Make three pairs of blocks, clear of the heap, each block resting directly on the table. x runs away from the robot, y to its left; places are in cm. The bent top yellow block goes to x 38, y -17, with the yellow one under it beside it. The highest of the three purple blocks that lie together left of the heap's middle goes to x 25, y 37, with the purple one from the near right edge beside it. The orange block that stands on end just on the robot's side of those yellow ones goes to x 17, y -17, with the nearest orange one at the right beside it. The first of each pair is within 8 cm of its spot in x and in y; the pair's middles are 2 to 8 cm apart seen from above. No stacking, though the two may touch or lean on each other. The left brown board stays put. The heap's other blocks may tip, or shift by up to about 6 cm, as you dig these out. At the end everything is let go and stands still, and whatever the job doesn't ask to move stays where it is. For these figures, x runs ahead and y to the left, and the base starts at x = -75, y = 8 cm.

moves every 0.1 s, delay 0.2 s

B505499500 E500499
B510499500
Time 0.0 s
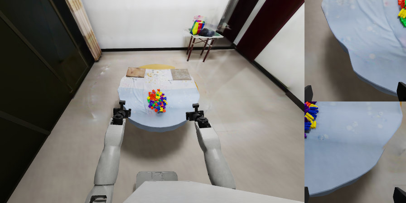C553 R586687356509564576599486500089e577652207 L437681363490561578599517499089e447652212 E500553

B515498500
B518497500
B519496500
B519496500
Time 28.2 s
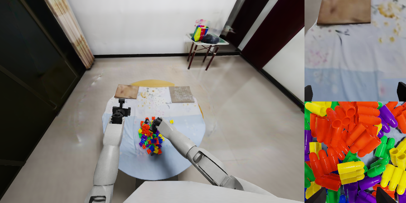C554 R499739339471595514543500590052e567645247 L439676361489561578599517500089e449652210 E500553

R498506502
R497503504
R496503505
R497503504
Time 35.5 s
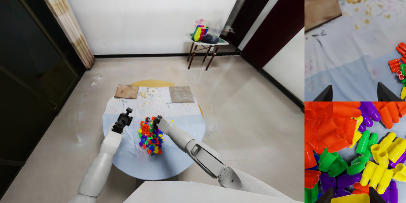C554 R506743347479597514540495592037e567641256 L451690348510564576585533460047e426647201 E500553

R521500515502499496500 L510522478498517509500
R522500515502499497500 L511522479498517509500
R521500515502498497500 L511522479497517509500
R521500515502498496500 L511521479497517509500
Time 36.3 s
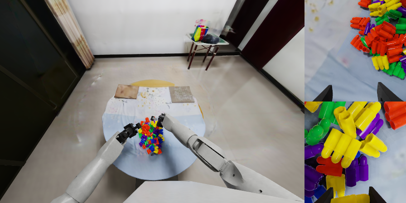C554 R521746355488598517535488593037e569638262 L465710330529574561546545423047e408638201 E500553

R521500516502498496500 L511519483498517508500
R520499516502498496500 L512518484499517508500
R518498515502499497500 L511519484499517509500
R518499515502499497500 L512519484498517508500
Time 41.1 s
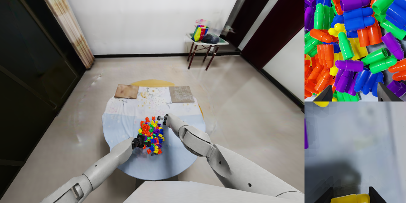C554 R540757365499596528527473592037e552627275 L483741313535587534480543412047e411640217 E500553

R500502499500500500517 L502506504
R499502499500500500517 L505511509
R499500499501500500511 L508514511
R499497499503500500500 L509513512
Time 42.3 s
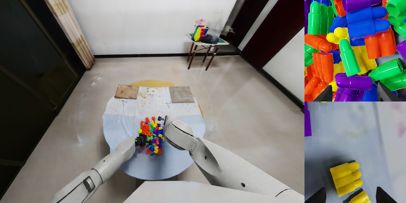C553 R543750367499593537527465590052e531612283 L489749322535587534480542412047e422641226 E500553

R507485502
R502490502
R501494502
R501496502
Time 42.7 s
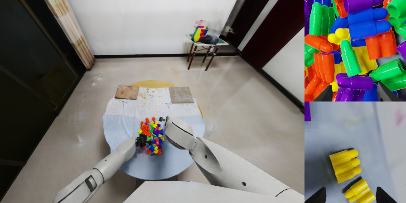C554 R545756366500592538528463589052e529618282 L487757321535587534481542412047e422648225 E500553

R501496502 L500502500
R501496502 L500501500
R501496502
R500497501
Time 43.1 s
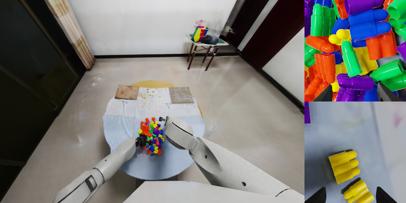C554 R545756366500592539528463589052e529618282 L487758321535587534481543412047e422649225 E500553

R500498501
hold
hold
R501499499
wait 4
L502502502
L503505504
L504504504
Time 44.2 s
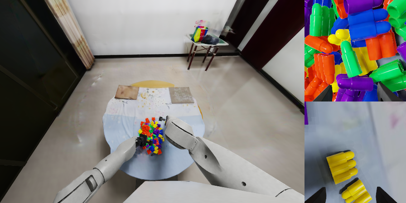C554 R545755366500592539528463589052e529618283 L487758321535587534481543412047e423649226 E500553

L504501503
L502500501
L500500500
L499500500500500501495
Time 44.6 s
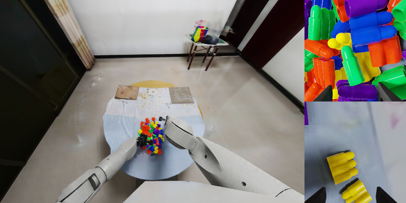C554 R545755366499592539528463589052e529618282 L489760322535587534481543412047e425649227 E500553

L500499500500500500495
L500499500500500500490
L499499500500500500493
hold
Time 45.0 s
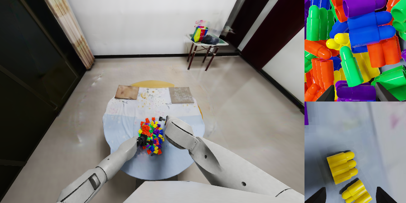C554 R545755366499592539528463589053e529618282 L489760322535587534480543412039e425649227 E500553

hold
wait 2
L499498501500500500495
L500498500500500500505
L500495500
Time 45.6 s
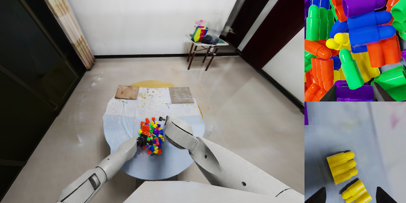C554 R545755366499592539528463589053e529618282 L489760322535587534480543412038e425649227 E500553

L501493500
L500485500
L500479499
L498464499
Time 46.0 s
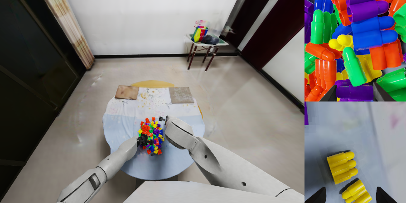C554 R545755366499592539528463589053e529618282 L490758322536587534480543412038e423649226 E500553

L497452497
L498467498
L497488499
L496502496
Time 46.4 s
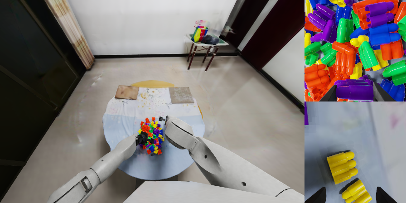C554 R545755366499592539528463589053e529618282 L490742323536586535480544413038e417646224 E500553

L501501496
L501500496
L501500497
L501500497
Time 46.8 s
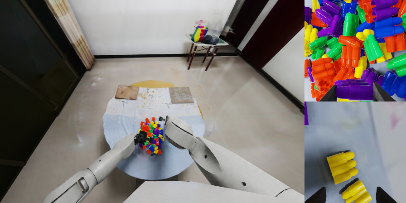C554 R545755366499592539528463589053e529618282 L488743323535587535480544412038e415646224 E500553

hold
hold
hold
hold
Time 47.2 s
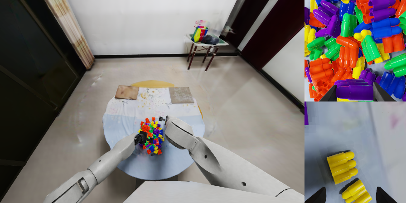C554 R545755366499592539528463589053e529618283 L489743323535587535480543412038e415646224 E500553

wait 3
R500499501e501499500
R500499503e504501500
R501500505499500500500e509503500
R500502508498501500500e514506501
R502503510497502501500e520509501
R504503509496502501500e525511500
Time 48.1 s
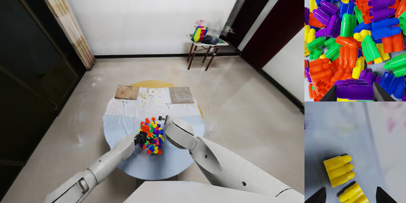C554 R543755369499592539528463589053e532619283 L488743323535587535480543412038e415646224 E500553

R505503508495502501500e527512500
R504501509495502501500e531512500
R502499509495502502500e533513499
R503497506495502502500e535513497
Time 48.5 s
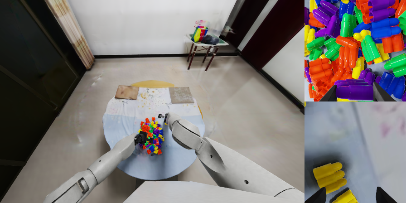C554 R542755374498594533530470590053e541623283 L488743323535587535480543412038e415646224 E500553

R503496503494502502500e537513496
R501494500493502502500e541512496
R500490498493501503500e542511496
R501486494491501503500e544510494
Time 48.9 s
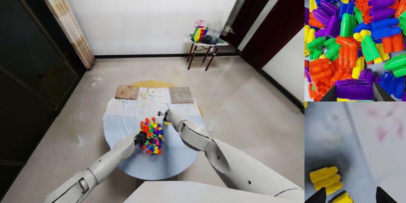C554 R540754376494596526533477591053e554628282 L488743323535587535480543412038e415646224 E500553

R498481494492501504500e548511491
R504484488493502502500e544510489
R503487480493501502500e540509488
R500488477493500503500e537507488
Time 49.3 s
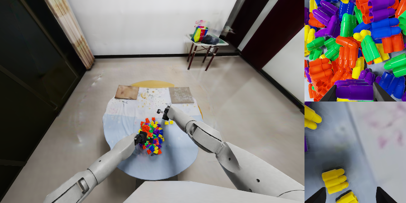C554 R538746374491598515536489593053e569631280 L489743323535587535480543412038e415646224 E500553

R499486477493500503500e533504490
R499484479493500502500e530502491
R499484480494500502500e527502491
R499486480495500502500e523501491
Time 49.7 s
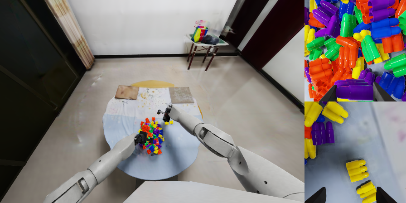C554 R536740366487599505536500593053e581634277 L489743323535587535480543412038e415646224 E500553

R500490481495500501500e519501492
R502494485496500501500e514500494
R501496491e509500496
R502498495e505500497
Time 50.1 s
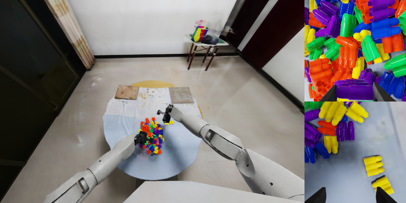C554 R535735360484599499535506593053e588634274 L489743323535587535480543412038e415646224 E500553

R503500496
R502500497
R502501497
R502500497
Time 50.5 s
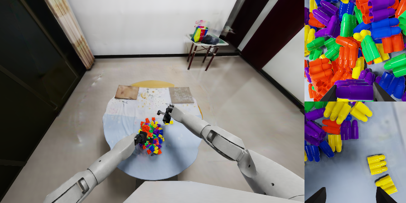C554 R535735359484599499535507593053e590634274 L489743323535587535480543412038e415646224 E500553

R502500497
R502500498
R501500499
hold
hold
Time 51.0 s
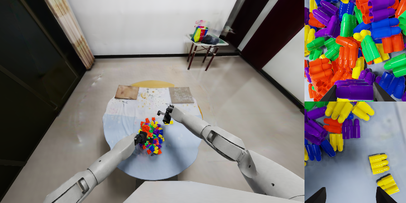C554 R535735358484599498535507593053e590635273 L489743323535587535480543412038e415646224 E500553

R491500493 L486501505500501506500
R482502487 L472504509499502511500
R476504482500499500495 L463504514499503514500
R474504481500499500495 L459502520500503514500
R473503481 L457502522501503515500
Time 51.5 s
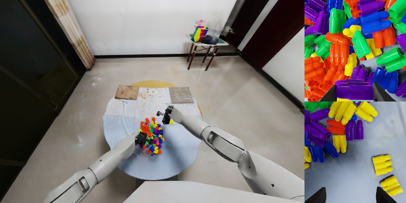C554 R532736355485599498536507593051e590636272 L484746322527591531472538412038e415645227 E500553

R474502482 L460502519501503514500
R476503482 L463504515500503514500
R476503483 L462504515499503514500
R475503482 L462504515499503514500
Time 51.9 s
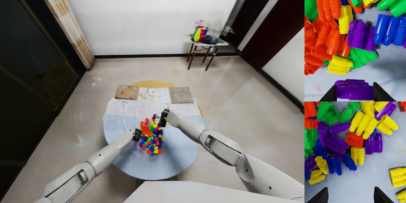C554 R522737348485599498536507593048e587639268 L468748329509595530462531413038e412642233 E500553

R474503482 L461502519500503514500
R474503482 L461502518500503514500
R474503482 L462502517500503514500
R475503482 L463503516499503514500
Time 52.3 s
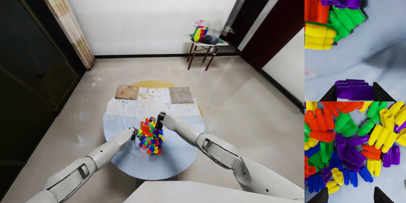C554 R514739341485599498536507593048e583641265 L454752333492596528452521415038e412641239 E500553

R475503482 L463503516499502514500
R477507484 L463502517500502514500
R480511487 L469501517500503512500
R486508492 L481500511500502507500
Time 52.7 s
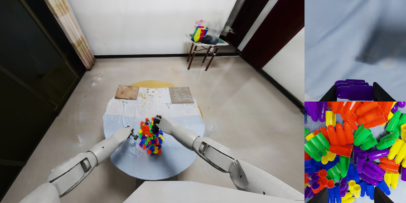C554 R505741335485599499535507593048e579644262 L437754337473593527446509416038e413639244 E500553

R492510496 L484503509500502506500
R496511499 L483507508500502507500
R498512500 L485509507499502507500
R496507499 L492504507500501504500
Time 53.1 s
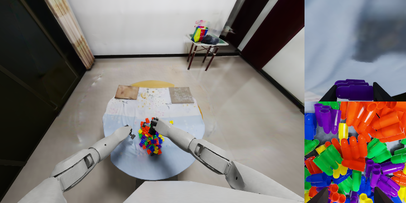C554 R502746333485599498535507593048e574645261 L429757340464589527444502417038e416639248 E500553

R494505500e488501497 L497504507
R495505500e488501496 L498506505
R494505498 L498506503
R495505497 L499506502
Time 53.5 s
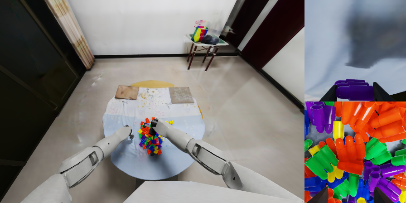C554 R502749334485599499535506593048e571645260 L427760341461588527443500418038e420640250 E500553

R497505498 L500505503
R497505499 L499505503
R497504500 L500505504
R497502500 L500502503
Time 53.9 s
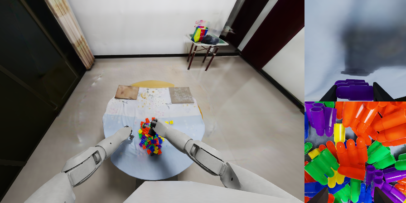C554 R501751333485599498535507593048e568645260 L426764341461588527443500418038e423641251 E500553

R497500501 L500498503
R497498501 L499497503
R498498501 L499497503
R498498501 L499497503
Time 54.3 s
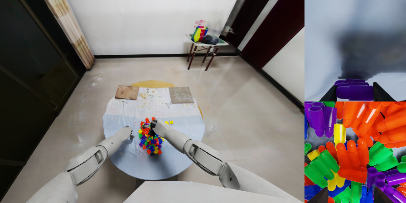C554 R501753332485599498535507593048e567645260 L427765341461588527443499418038e425642252 E500553

R498498501 L499497503
R498498501 L500498503
R498498501 L500498502
R499498501
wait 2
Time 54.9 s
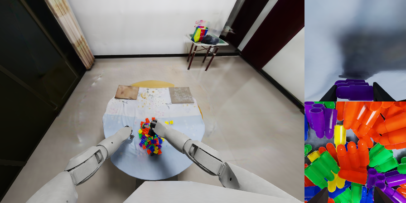C554 R500752332485599498535507593048e567645260 L427764342461588527443500418038e425642252 E500553

hold
R500502499504502502500 L500499500500500500517
R501504498508504503500 L500499499500500500517
R502508491508504504500 L500497499500500500511
R505513486507503504500 L500495499
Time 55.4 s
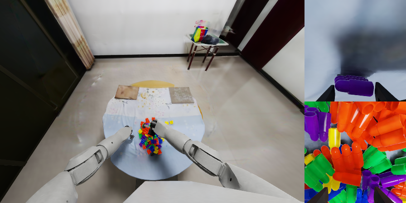C554 R499752336483598507538501593048e568646257 L427764342461588527443500418052e424641252 E500553

R504513489503502502500 L503485498
R503511494 L504476496
R500504501 L502474496
R496498504 L499477496
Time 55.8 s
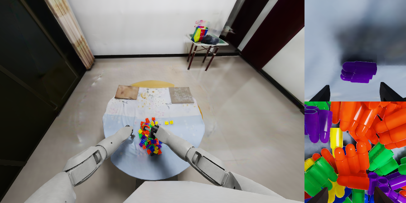C554 R502758330480597512540497592048e570649251 L430760342462588527442500419052e421640251 E500553

R496496504 L499481496
R498497503 L501484496
R500498502 L501487497
R500498502 L500490497
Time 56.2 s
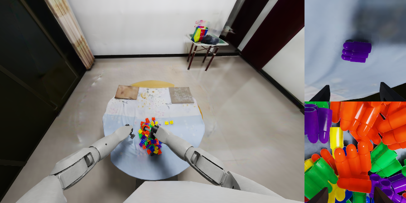C554 R500758331480597512540497592048e569649251 L431752340462588527442500419052e414638248 E500553

R500499501 L500491497
L501492497
L500492498
L500491498
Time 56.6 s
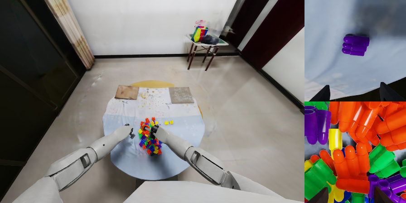C554 R500758331480597512540497592048e569649252 L431749340462588527442500419052e411637247 E500553

L500493499
L499496499
L499498499
hold
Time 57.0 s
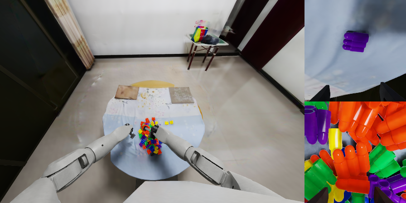C554 R500758331480597512540497592048e568649252 L432747340462588527442500419052e410636247 E500553

hold
L499499499
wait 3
R499503502
R498507503
R497507503
R496504502
R496502502
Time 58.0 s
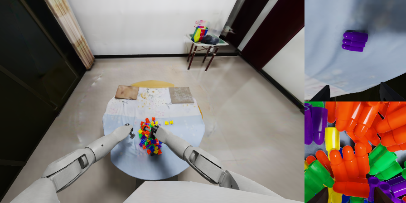C554 R500761332480597512540497592048e566649253 L432747339461588527442500419052e410636247 E500553

R498502502
hold
R500499501
R500499501500500500495
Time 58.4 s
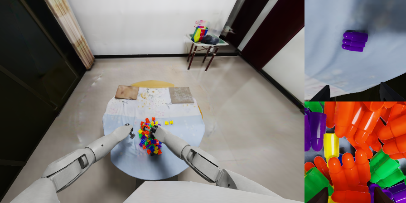C554 R499762332480597512540497592048e563648254 L432747339461588527442500419052e410636247 E500553

R500499500500500500495
R500499500500500500490
R500499500500500500491
R501499500500500500495
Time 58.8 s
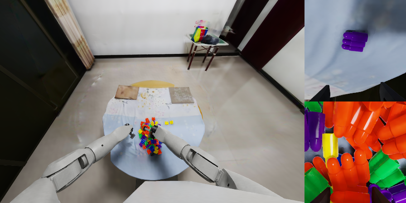C554 R499762333480597512540497592039e563648254 L432747339461588527442500419052e410636247 E500553

hold
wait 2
R500498500500500500495
R500498500500500500505
R500496500
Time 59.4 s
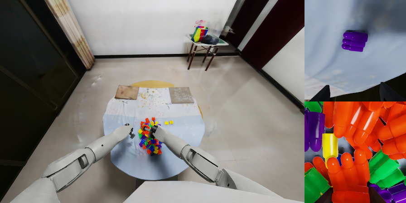C554 R499762333480597512540497592037e563648254 L432747339461588527442500419053e410636247 E500553

R500493499
R501486499
R503481499
R504477497
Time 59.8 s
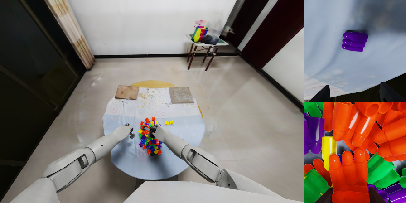C554 R498759334479597513540496592037e565648253 L432747339461588527442500419053e410636247 E500553

R504474496
R503472497
R503472497
R503484497
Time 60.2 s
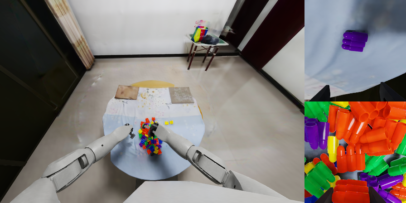C554 R498748334479597513540497591037e572649252 L432747339461588527442500419053e410636247 E500553

R503496498
R503502496
R501501496
R501501496
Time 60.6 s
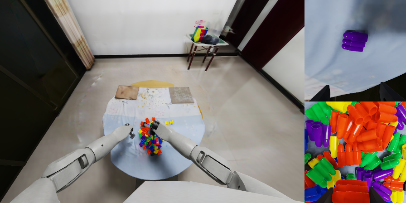C554 R499743334479597513540496591037e576649252 L432747339461588527442500419053e410636247 E500553

R501501496
R500500497
R500500498
hold
hold
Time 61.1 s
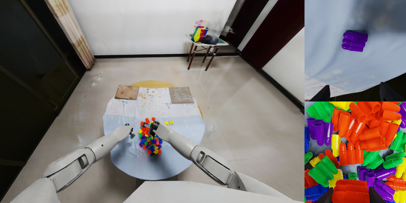C554 R499744333479597513540497591037e577649251 L432747339461588527442500419053e410636247 E500553

hold
R514500497500499498500
R528501495500499496500
R539502495499499495500
R542503496499499495500
R541502497500498495500
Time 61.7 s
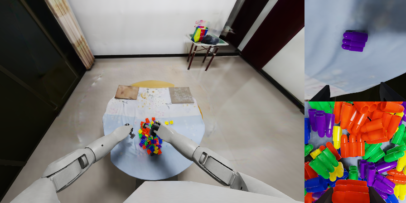C554 R505744331482598512538496592037e582649251 L432747339461588527442500419053e410636247 E500553

R538501496500498495500
R536501495499498495500
R537501496499498495500
R537500497500498495500
